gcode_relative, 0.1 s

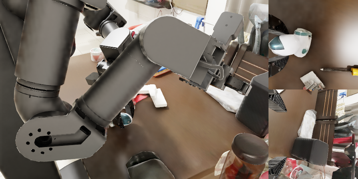R 374 -329 273, 78 23 -58, 26 -96 -3, 105. L 163 -99 37, 17 -3 -98, 89 43 14, 52. Camera -109 -639 598, 41 71 -56, 86 -50 -1

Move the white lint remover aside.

T2 G91 G1 X0.0 Y0.0 Z0.0 A0.1 B-0.1 C-0.3 S73.6
